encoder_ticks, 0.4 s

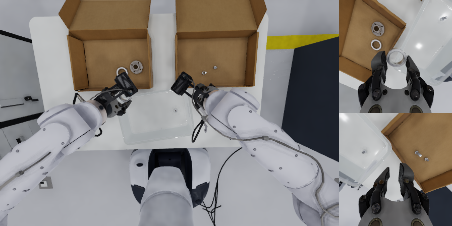R joints -14 -58 0 -78 -12 -6 69, 502 -142 123, 15 14 -98, 79 -61 3, 22. L joints 6 -49 11 -86 10 -11 -52, 503 131 138, 23 -32 -92, -85 -53 -3, 48. Camera 546 -31 710, -19 0 -98, -3 -100 1
1888,1393,2048,1164,1906,1976,2835,22,2119,1489,2170,1069,2158,1922,1454,48

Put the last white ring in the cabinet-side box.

1892,1369,2032,1109,1895,1952,2854,22,2138,1492,2153,1155,2125,1996,1465,3
